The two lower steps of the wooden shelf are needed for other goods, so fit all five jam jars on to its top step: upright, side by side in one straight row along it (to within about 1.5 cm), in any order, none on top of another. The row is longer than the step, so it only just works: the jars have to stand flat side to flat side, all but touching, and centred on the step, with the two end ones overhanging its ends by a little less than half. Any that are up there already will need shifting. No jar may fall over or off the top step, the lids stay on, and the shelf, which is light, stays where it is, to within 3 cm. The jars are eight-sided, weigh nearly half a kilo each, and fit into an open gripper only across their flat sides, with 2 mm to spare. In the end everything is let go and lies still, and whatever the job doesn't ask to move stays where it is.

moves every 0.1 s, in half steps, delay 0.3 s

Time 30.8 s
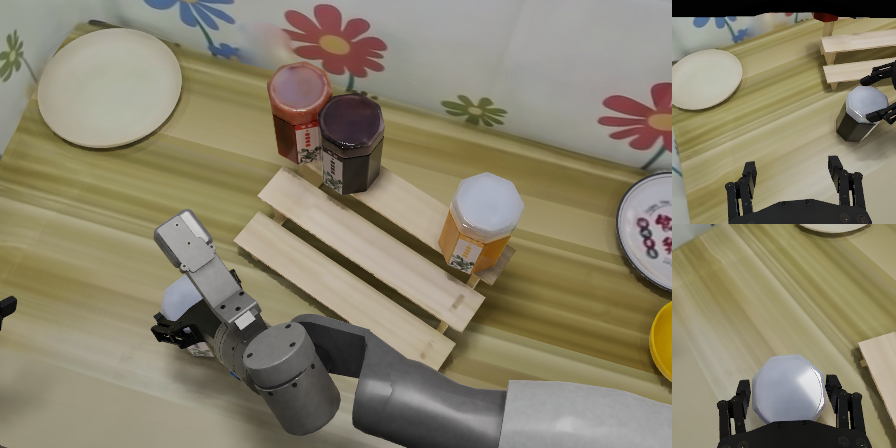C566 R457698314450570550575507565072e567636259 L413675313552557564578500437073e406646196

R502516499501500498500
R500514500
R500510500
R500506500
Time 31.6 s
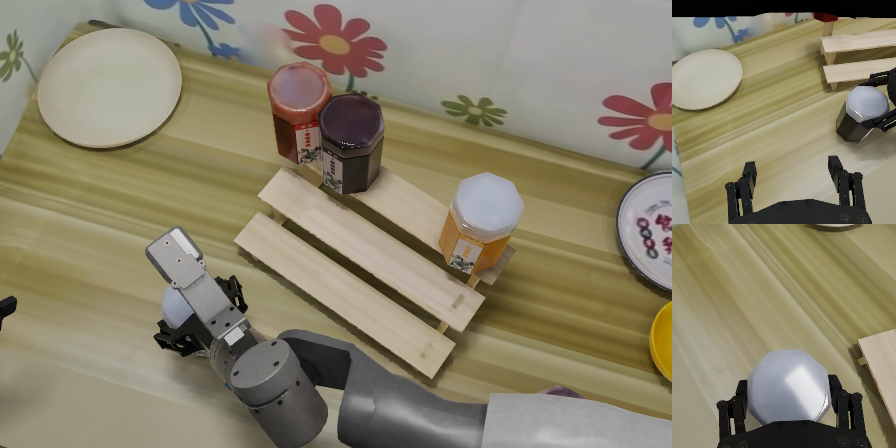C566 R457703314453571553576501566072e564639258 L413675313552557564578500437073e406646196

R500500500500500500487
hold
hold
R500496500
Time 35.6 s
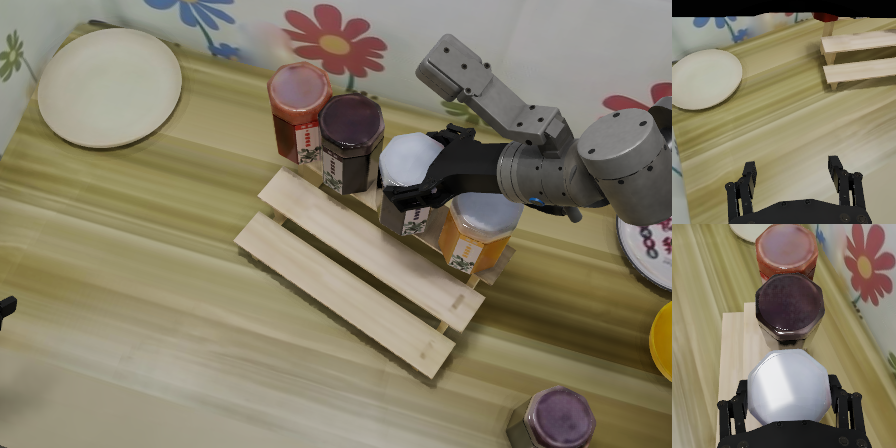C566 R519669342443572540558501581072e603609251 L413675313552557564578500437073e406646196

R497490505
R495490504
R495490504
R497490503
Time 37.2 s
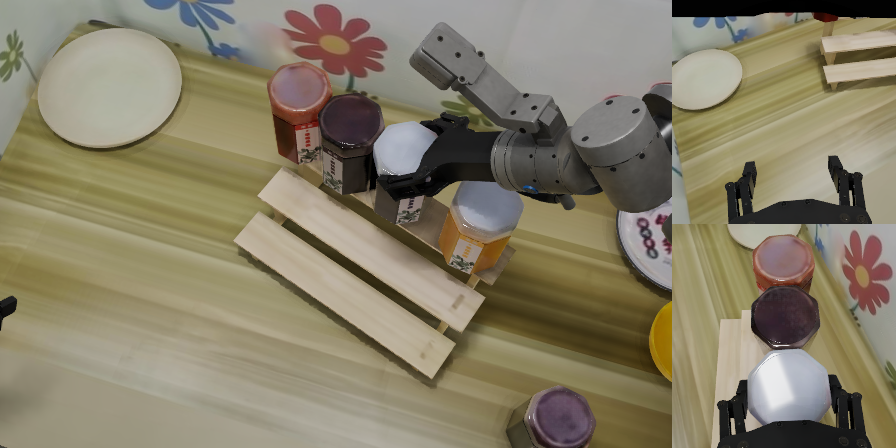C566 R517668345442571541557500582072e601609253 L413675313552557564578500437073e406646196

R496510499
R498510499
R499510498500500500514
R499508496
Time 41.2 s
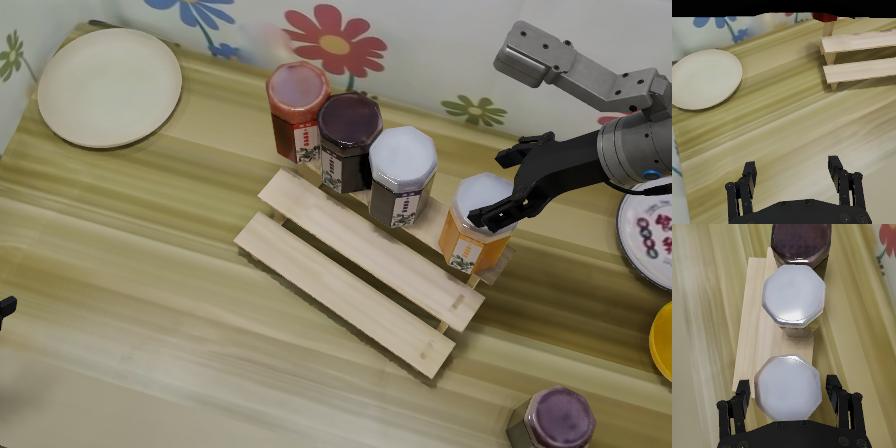C566 R538662331444581516545513588073e607597248 L413675313552557564578500437073e406646196

R504496505
R501496504
R501496504
R501498504
hold
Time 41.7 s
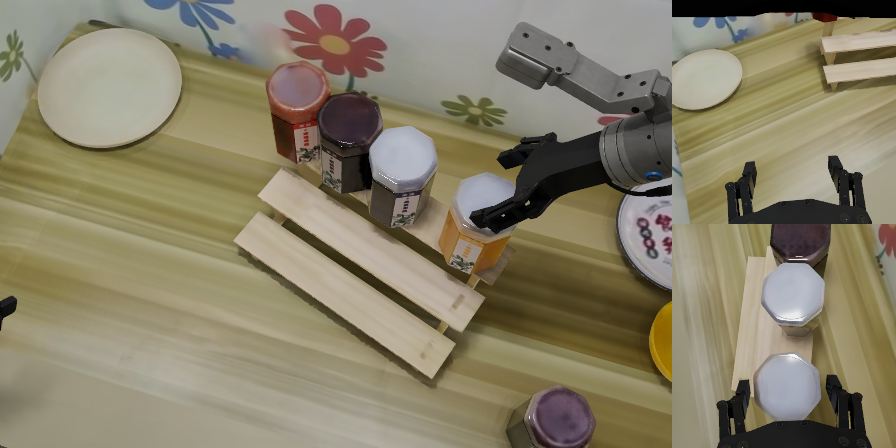C566 R538661331444581517545513588073e607597248 L413675313552557564578500437073e406646196

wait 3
R499506498500496500500
R498512494501494498500
R498516492
R496516493
R495516489
R493514485
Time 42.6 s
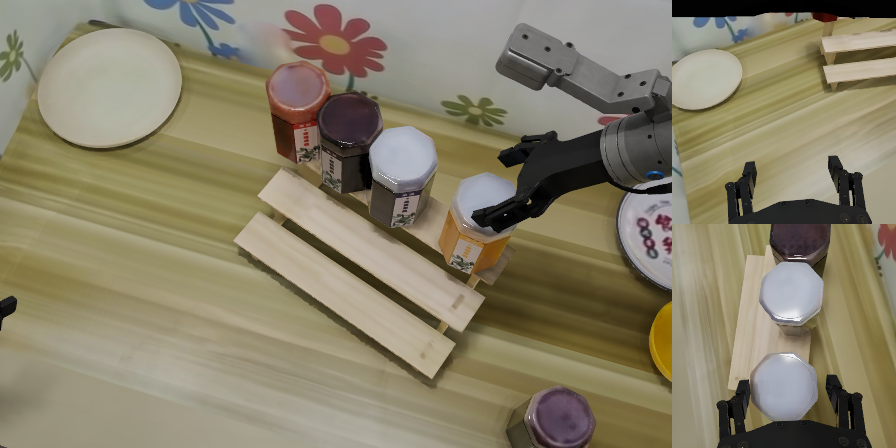C566 R539662332445582517543511589073e607597248 L413675313552557564578500437073e406646196

R494514487504500499500
R497516490508500498500
R498518492511498495500
R498520494511498495500
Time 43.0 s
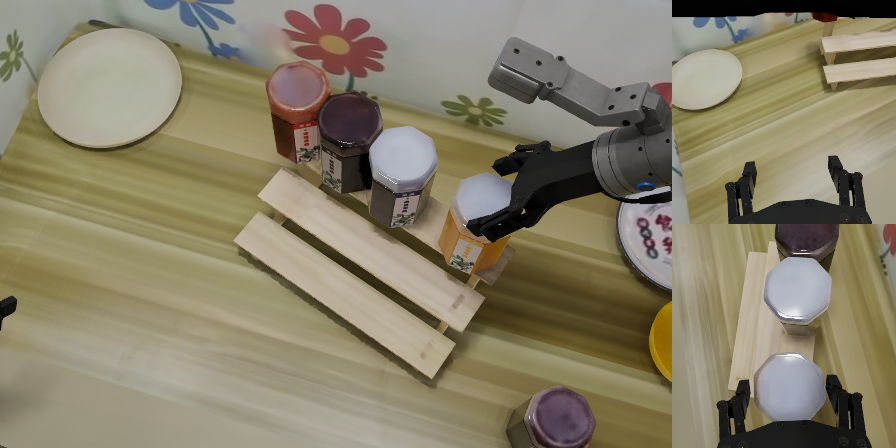C566 R538665330445582517543510590073e608598247 L413675313552557564578500437073e406646196

R498518494507498496500
R499516496
R499516498502500499500
R499516498
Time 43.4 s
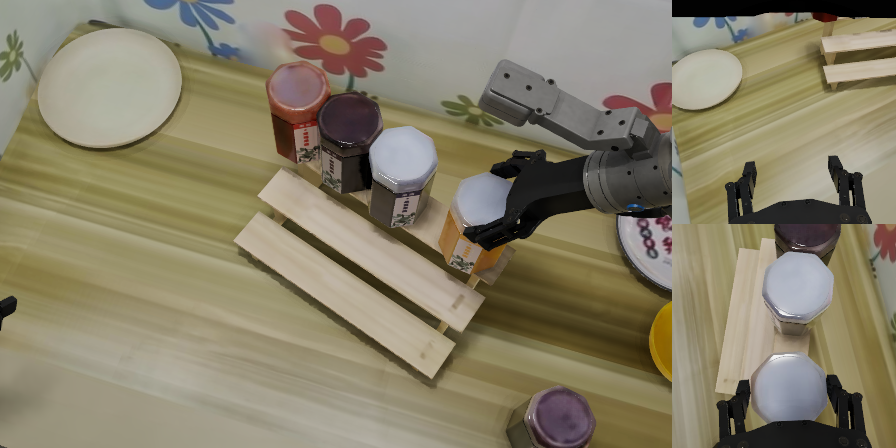C566 R538668330448582524543501590073e609599245 L413675313552557564578500437073e406646196

R499514496
R501510496
R501506498499500498485
R501502498499500498485
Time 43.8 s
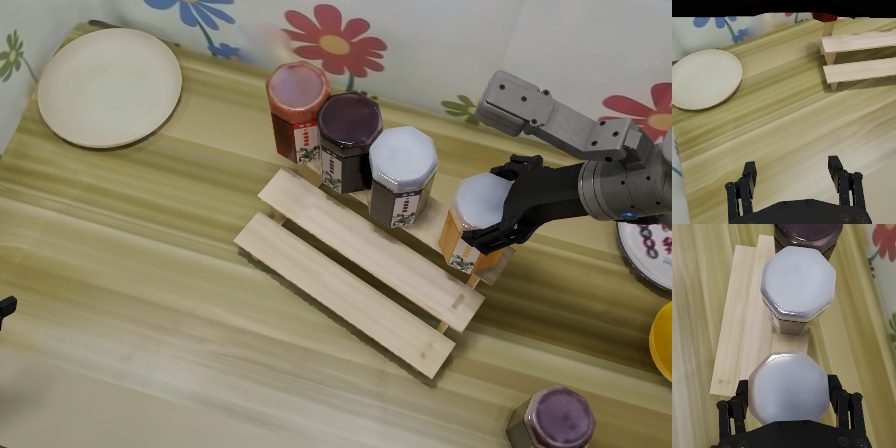C566 R538670330448582525543499590073e610600244 L413675313552557564578500437073e406646196

R501502496498500501487
R499502496498500501488
R499502498500500500488
hold
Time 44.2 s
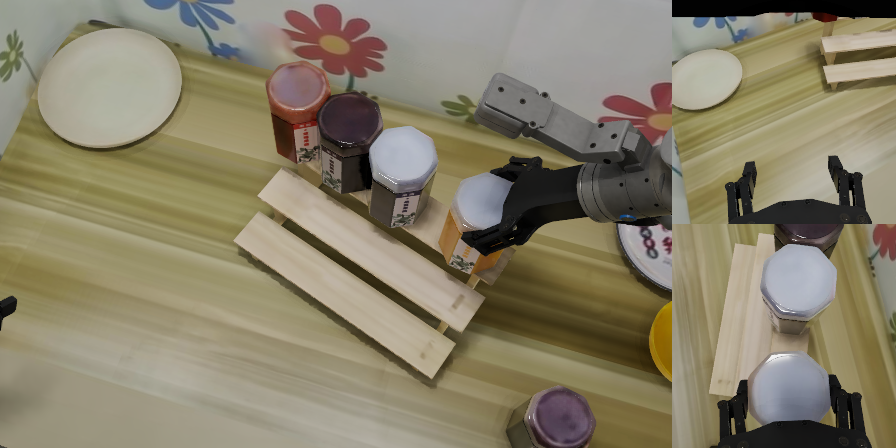C566 R538671330449582525543499590071e610601244 L413675313552557564578500437073e406646196

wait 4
R499498498
R499492498
R494490502498502501490
R488490508500504500490
R483488514502512499490
R483486514502516501490
R486486509502510501490
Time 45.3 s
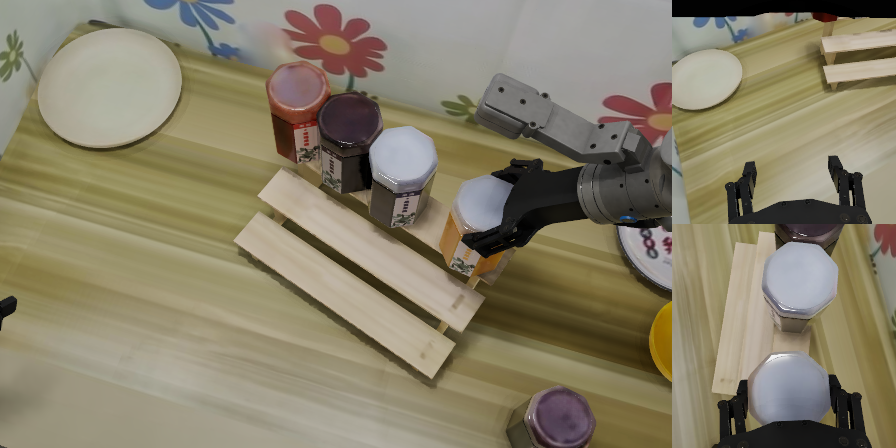C566 R538670330449583525544500590071e610601244 L413675313552557564578500437073e406646196

R488486510502508501490
R487486512502512501490
R486486510502510501490
R484486509
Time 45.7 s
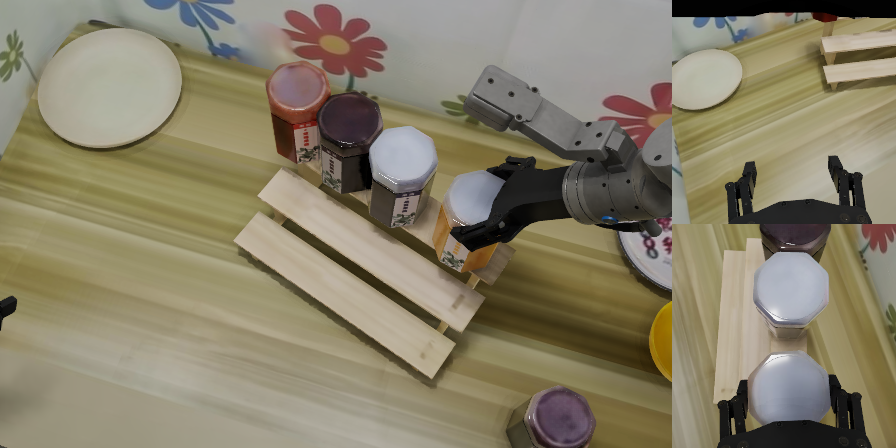C566 R536670331452583529552500585071e609602245 L413675313552557564578500437073e406646196

R483486514
R487486512
R495486510
R499488509
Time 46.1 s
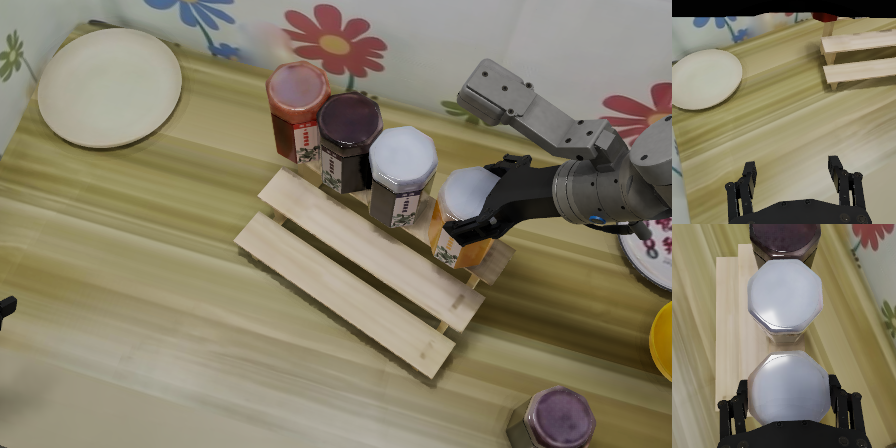C566 R534670332454583532557500582071e609603245 L413675313552557564578500437073e406646196

R497488509
R498492507
R497494503
R499496502
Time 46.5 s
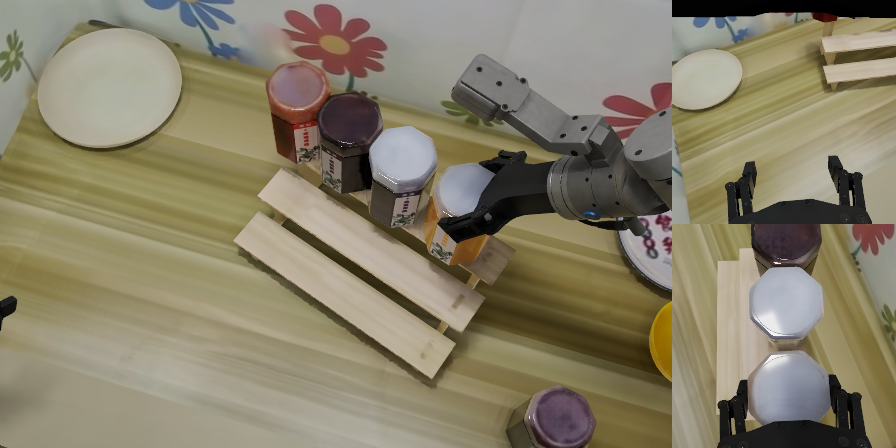C566 R533669333454583532557500582071e608603246 L413675313552557564578500437073e406646196

hold
hold
hold
R497504503
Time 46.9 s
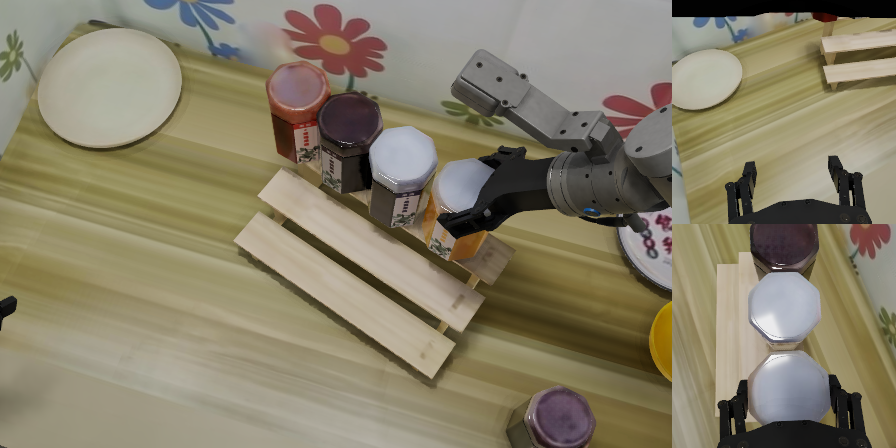C566 R533668334454582533557499582071e608603246 L413675313552557564578500437073e406646196

R494508506
R492512507
R495510504501498502490
R498510501
R500510500
R499512498
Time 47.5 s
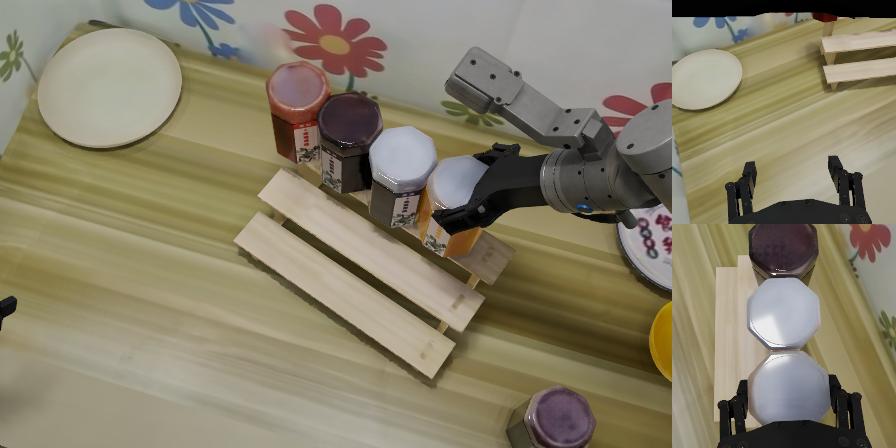C566 R531669335453582533557499582071e607604247 L413675313552557564578500437073e406646196

R499510498
R499510498499500498514
R499506498
R499506498
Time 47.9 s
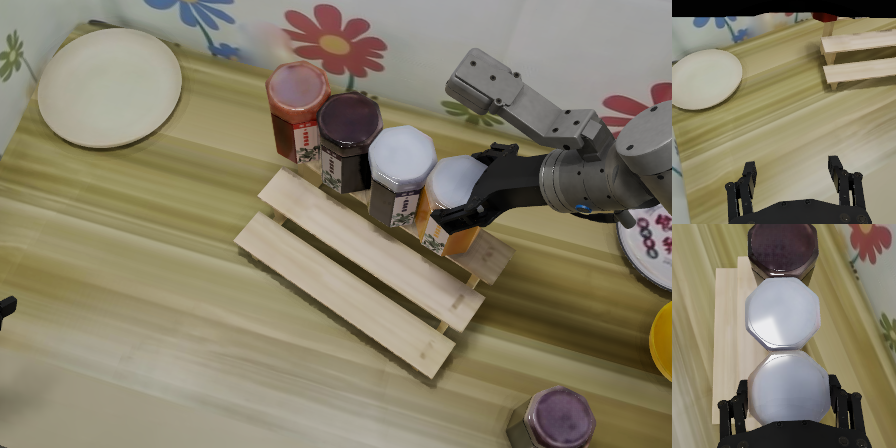C566 R531670335453582533556499583071e607604247 L413675313552557564578500437073e406646196

R501506496
R501508496
R501508496
R501506496
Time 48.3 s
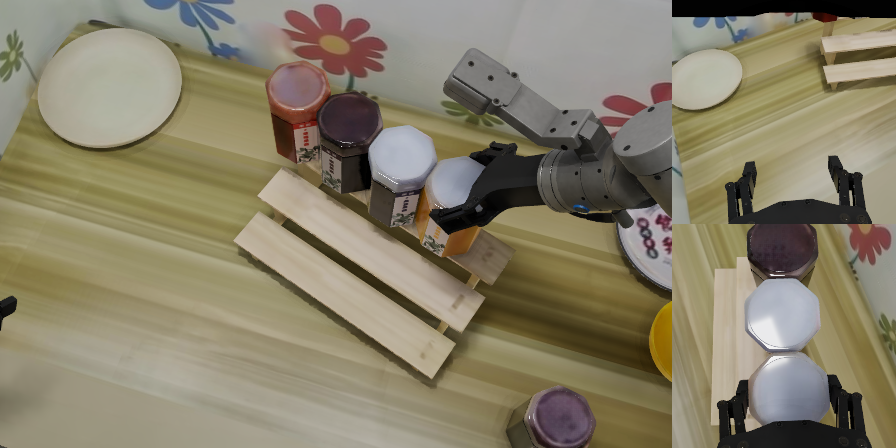C566 R531670336453582533556499583072e607604247 L413675313552557564578500437073e406646196

R499504496
R499504496
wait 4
R500494500
R501488502
R499476504
R500468506
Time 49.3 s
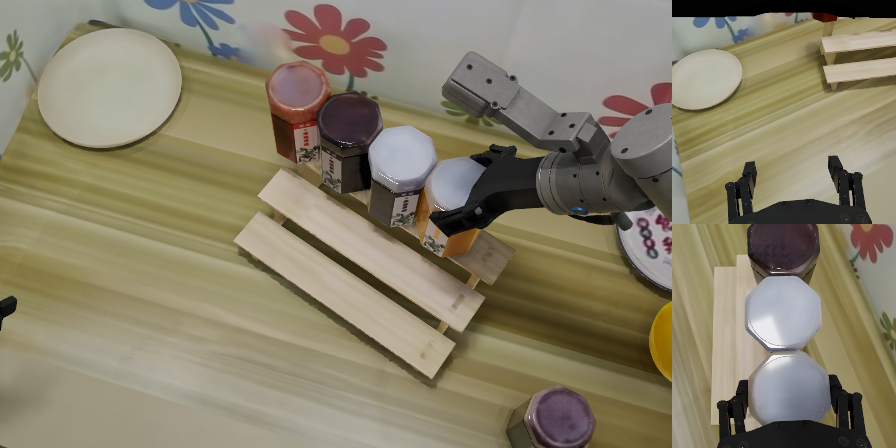C566 R531671335453582533556499583072e607604247 L413675313552557564578500437073e406646196

R500456506
R500450506
R508452500
R514458491499500498500
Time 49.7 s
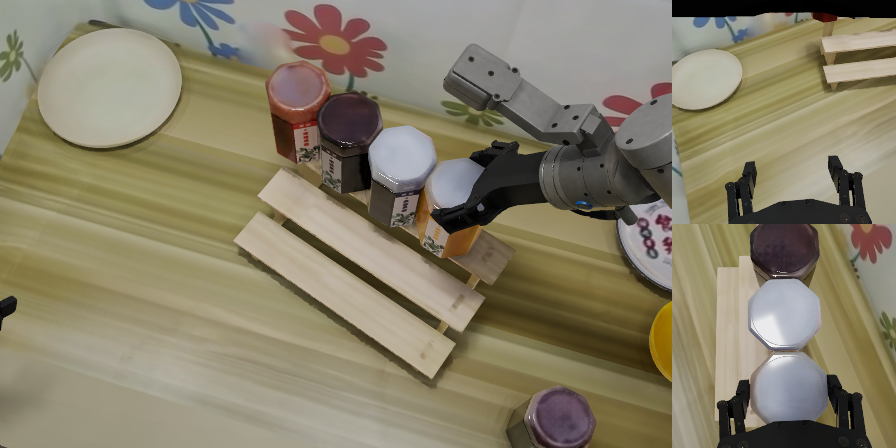C566 R531667335453582532556500583072e607603248 L413675313552557564578500437073e406646196

R534472473496500495500
R539482463498498492500
R534492473500500494500
R525492478499500496500
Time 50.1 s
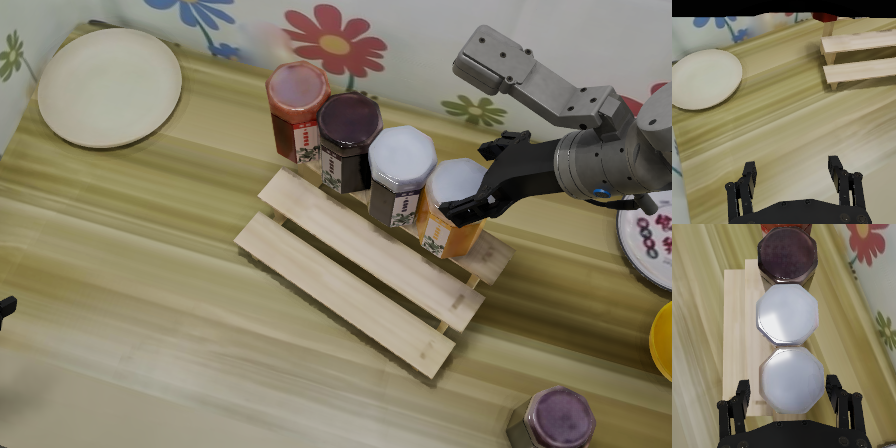C566 R533660332454583530556501583072e608599246 L413675313552557564578500437073e406646196

R527496479499500496500
R526496482501498496500
R521496485501498496500e510480484
R516494491e507478489
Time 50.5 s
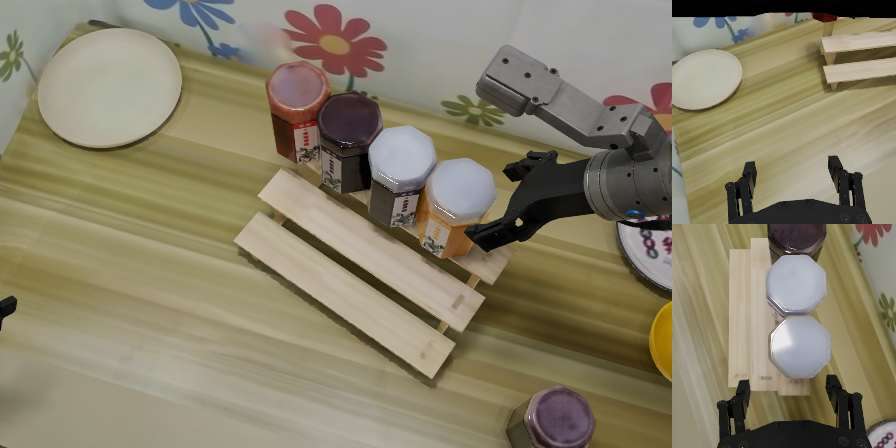C566 R538659326457586528555500584072e612596241 L413675313552557564578500437073e406646196

R515494495
R513494494501502498500
R513496494
R513496494
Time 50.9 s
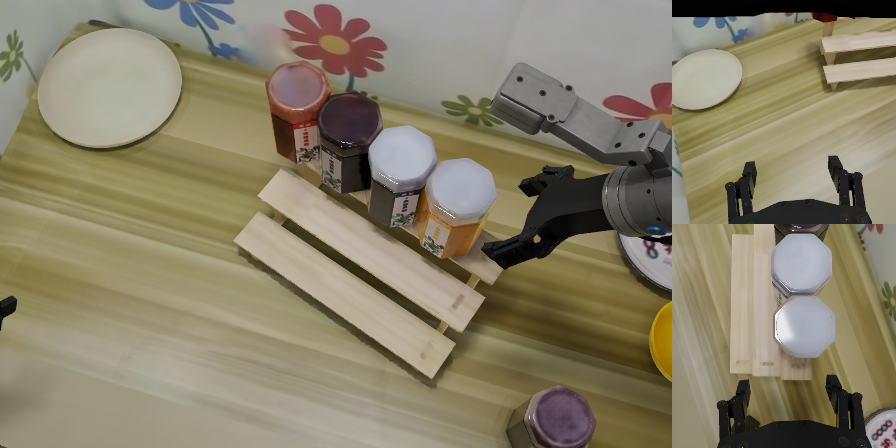C566 R542659322458587527554500584072e614594238 L413675313552557564578500437073e406646196

R513496494499500498500
R508494500e501484496
R506494505
R504494507
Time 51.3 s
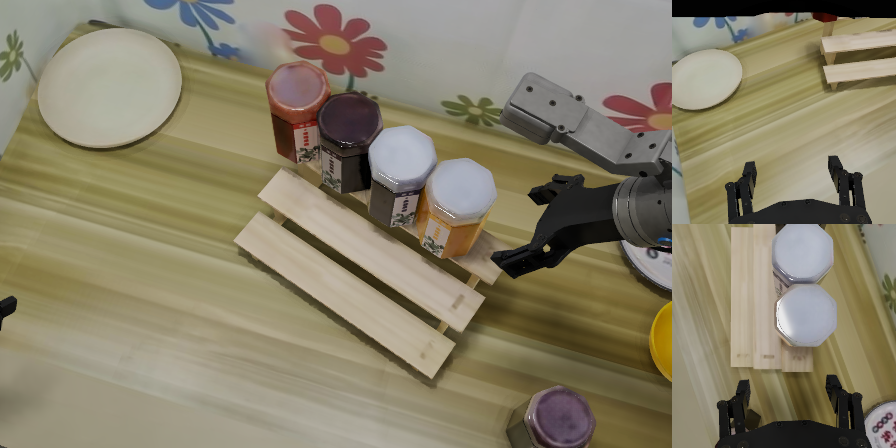C566 R544660319459587526554500584072e615593236 L413675313552557564578500437073e406646196

R504494507
R504494507
R502494508
R504496505
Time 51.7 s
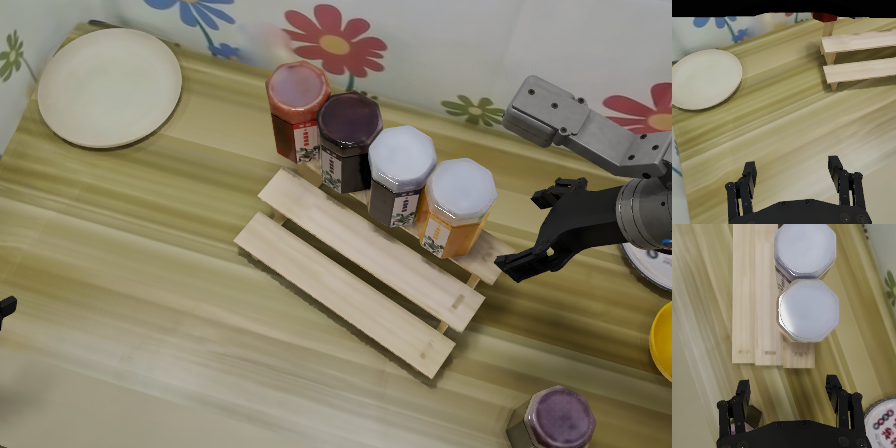C566 R544660319460588525554501584072e615591236 L413675313552557564578500437073e406646196

R501498504
hold
hold
hold
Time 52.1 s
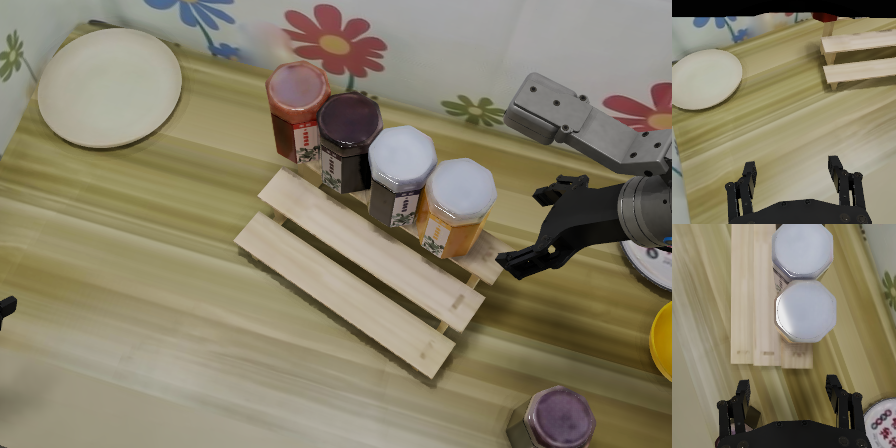C566 R545659319460588526554500584072e615591236 L413675313552557564578500437073e406646196

R499502498e501498498
R501514489499496498500e501494498
R501530477499492496500e501486496
R504546465496490495500e500478494
R509556455494488495500e500472494
R517564447494488495500e500468492
R525566438493488496500e501464489
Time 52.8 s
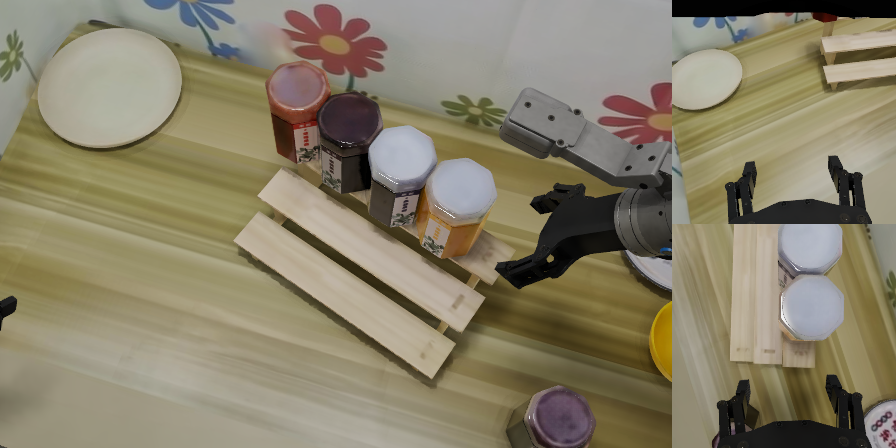C566 R545663317460588525551499586072e615589235 L413675313552557564578500437073e406646196

R531566430491490497500e500462487
R536562426489494497500e500462485
R539556423489498499500e499462484
R542548424492500500500e499464482
